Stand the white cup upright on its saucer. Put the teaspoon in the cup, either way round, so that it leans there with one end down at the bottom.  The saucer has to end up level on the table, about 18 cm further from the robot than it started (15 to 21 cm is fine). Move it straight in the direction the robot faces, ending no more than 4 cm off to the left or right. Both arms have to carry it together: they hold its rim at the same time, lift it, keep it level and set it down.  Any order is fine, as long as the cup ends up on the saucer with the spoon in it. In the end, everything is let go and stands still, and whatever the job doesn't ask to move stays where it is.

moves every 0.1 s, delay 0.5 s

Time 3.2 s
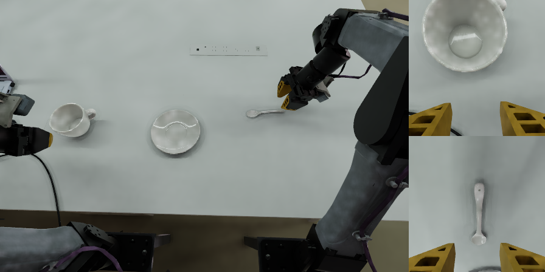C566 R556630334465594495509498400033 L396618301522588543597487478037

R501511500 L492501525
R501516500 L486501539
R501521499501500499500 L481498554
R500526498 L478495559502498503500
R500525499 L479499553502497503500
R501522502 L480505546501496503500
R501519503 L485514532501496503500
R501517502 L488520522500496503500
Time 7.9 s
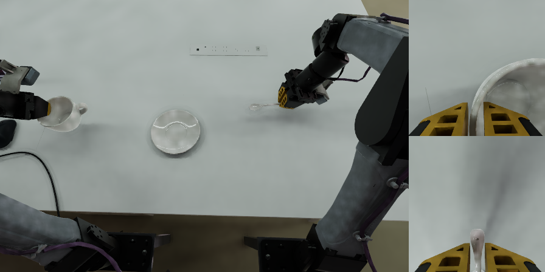C566 R557632333465593496509499400008 L388622325520588542597488479008

R500503500 L499503500
R500503500 L500503500
R500503500 L500503500
R500503500 L500503500
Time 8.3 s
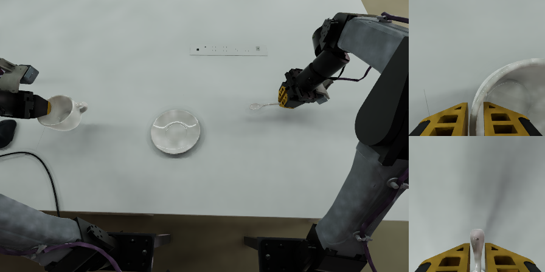C566 R557632333465593495509498400008 L389621325522588543597487479008

R500503500 L499503500
R499501501501499499493 L505502499499498500492
R497499502502498497493 L510502499
R493493506504494493493 L525501496499494500492
R489487510507491490493 L539498493499490500492
R483477516511487486493 L554493492500485501492
R479469519515483483493 L558489494501481503492
R479462522518481481493 L559492495502478504492
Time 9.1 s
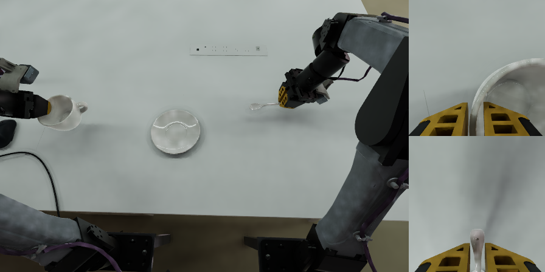C566 R557632333465594495509498400008 L389621325522587543597486478008

R481458524519481480493 L557496496501475503492
R484457526520481479493 L554499496501473503492
R485459525520481479493 L552499497502471503492
R485460523519480478493 L551500498503470504492
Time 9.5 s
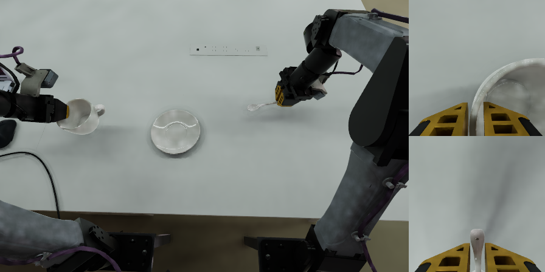C566 R554631335474596495516499401008 L405622322523588542597483482008

R485459525520480478493 L550499499504469504492
R484456528521480478493 L548502500504468504492
R484454528521480478493 L546504501505467504492
R486455528521482481493 L538507502506468503492
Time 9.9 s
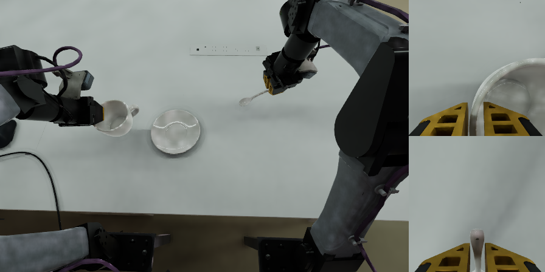C566 R546622341492600505535508407008 L430620318517589542599484494008

R488458526520484482493 L530510504507469504492
R493464522517488486493 L515511507507472504492
R495467521515491490493 L505507511508476504492
R497471518514494494493 L496499515510482504492
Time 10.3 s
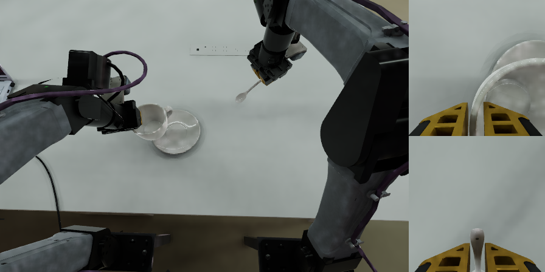C566 R540615345509598517555509417008 L454621313509591541599486509008

R497475516512496496493 L493495517510486504492
R496479513511497498493 L492494517509490504492
R495479513511497499493 L493495516509492504492
R495479512510497499493 L494495516509493504492
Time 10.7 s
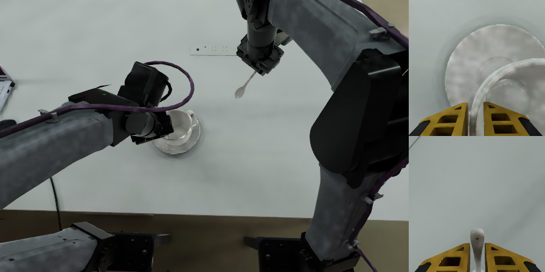C566 R536609348521594527568506427008 L468625309501592539596488526008

R495480512510497499493 L494494516509493504492
R495481511509498500493 L494495515508494503492
R497485509508499500493 L495495511506496503492
R499492506505499500493 L495496508504497503492
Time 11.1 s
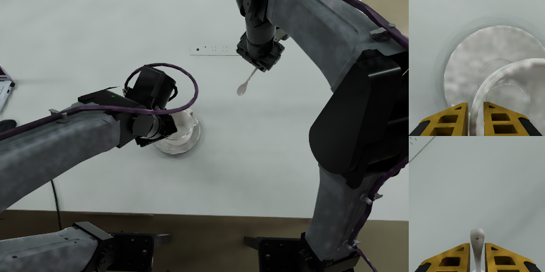C566 R537607350523593530570505429008 L469626309497592540593488533008

R500498503 L497497504502499502492
R500503501 L498498502
R500505499 L500498501
R500505498 L501498501
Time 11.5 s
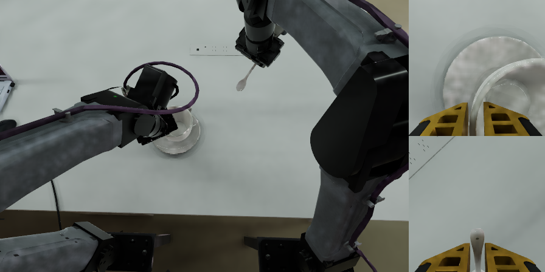C566 R535603351523590536572509431008 L468626312494590544592488537008

R500505498
R500505498
R500505498
R500505498
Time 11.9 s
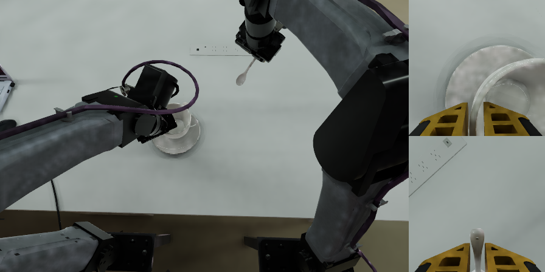C566 R535601353523589540572512432008 L467625313491588546592489538008

R500505498
R500505498
R500505498 L499503498
R500505498 L498506497
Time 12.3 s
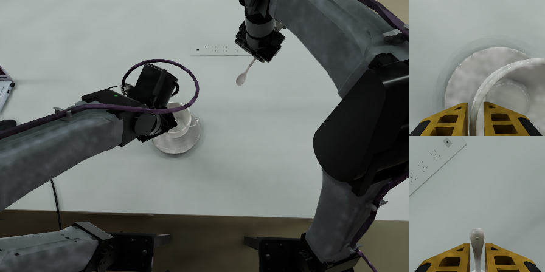C566 R535601353523589540572512432008 L467625314492588547592488538008

R500505498 L498511496
R500504498 L497517495
R500503499 L497519493
L496521491
L497517491
L497514493
L497512493
L497512492
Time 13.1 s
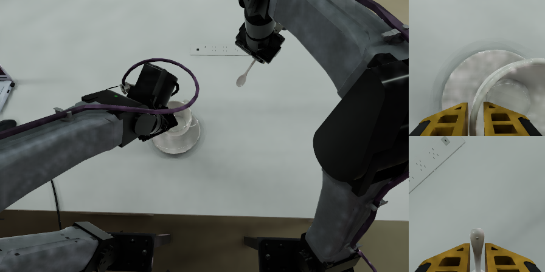C566 R535602353523589539572511432008 L468625315492587548592487538008

L497513491497501501492
L497513491497501501492
L497511492497501501518
L499507495498501500518
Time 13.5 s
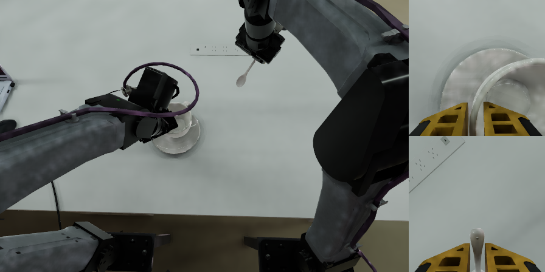C566 R535602353523589539572511432008 L468626315493587548592487538008

L500503498499500500514
L499504495
L498505493497500501500
L498505493497500501500
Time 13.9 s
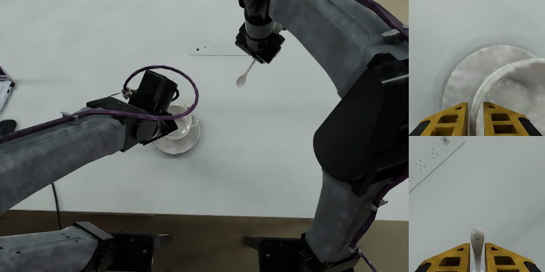C566 R535602353523589539572511432008 L467628313492588547592488538009

L498499494
L498492496
L498479496
L499464498
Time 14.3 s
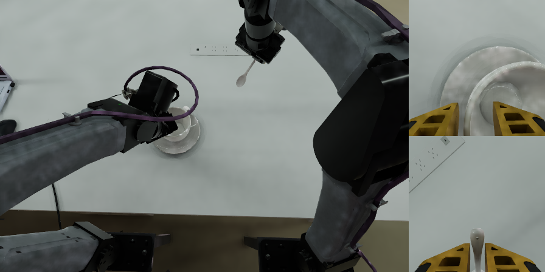C566 R535602353523589539572511432008 L467628314493587549592487538025

R494501498 L495456503500503494500
R489501495499498500493 L489454507500506489500
R474501489499494500493 L475469506497512482500
R462501483499491500493 L470482506494519477500
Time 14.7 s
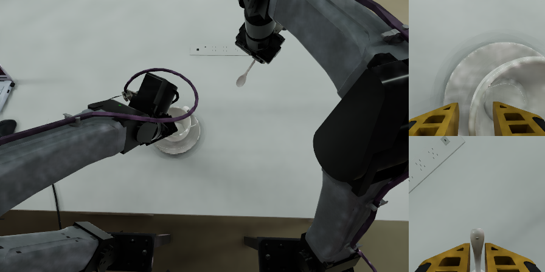C566 R535602353523589539572511432008 L467629312492588547592489538025

R449501475499487500493 L476495505494525471500
R442498471500485501493 L488501506495529467500
R439492471502485502493 L505513506496532465493
R439485472504485503493 L515521505497533463493
